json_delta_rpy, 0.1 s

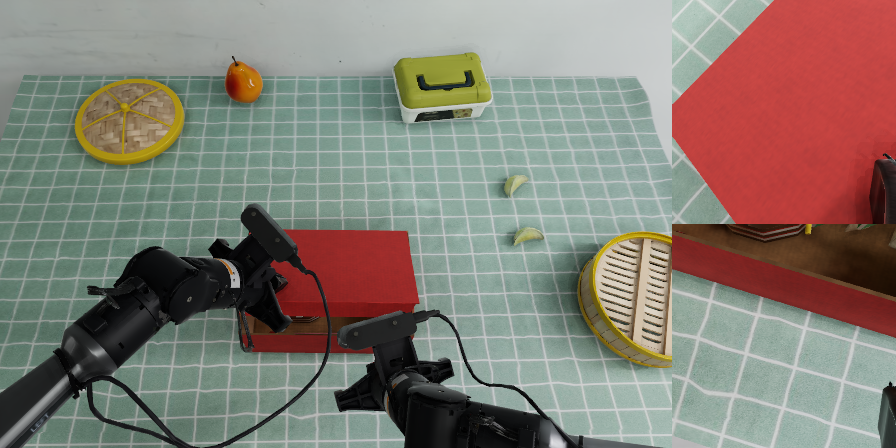R 154 -65 153, 43 14 -89, 29 -96 -1, 0. L 265 75 185, 34 -39 -86, -77 -64 -1, 0. Camera 0 -3 851, 47 0 -88, 0 -100 0

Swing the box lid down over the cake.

{"right": {"position": {"x": -0.9, "y": -1.5, "z": 0.4}, "rotation": {"roll": 0.0, "pitch": 0.0, "yaw": 0.2}}, "left": {"position": {"x": -1.9, "y": -0.4, "z": -3.1}, "rotation": {"roll": 0.4, "pitch": 0.4, "yaw": -0.4}}}
